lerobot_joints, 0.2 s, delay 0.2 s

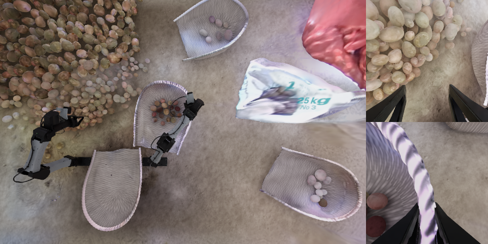R joints -39 128 107 -34 -31 -44, 491 -591 121, 71 9 -70, 23 -97 10, 21. L joints -19 81 87 -63 7 -18, 323 178 277, 48 -30 -82, -13 -95 27, 61. Camera 161 -542 1433, 12 0 -99, 0 -100 0
{"right_j1.pos": -38.5, "right_j2.pos": 128.1, "right_j3.pos": 107.0, "right_j4.pos": -33.7, "right_j5.pos": -30.9, "right_j6.pos": -44.2, "right_grip.pos": 21, "left_j1.pos": -18.8, "left_j2.pos": 80.6, "left_j3.pos": 87.2, "left_j4.pos": -62.5, "left_j5.pos": 7.3, "left_j6.pos": -17.9, "left_grip.pos": 62}

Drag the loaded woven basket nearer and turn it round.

{"right_j1.pos": -38.9, "right_j2.pos": 127.0, "right_j3.pos": 105.3, "right_j4.pos": -34.1, "right_j5.pos": -31.1, "right_j6.pos": -41.5, "right_grip.pos": 62, "left_j1.pos": -25.6, "left_j2.pos": 84.8, "left_j3.pos": 83.5, "left_j4.pos": -49.6, "left_j5.pos": 8.8, "left_j6.pos": -26.5, "left_grip.pos": 62}
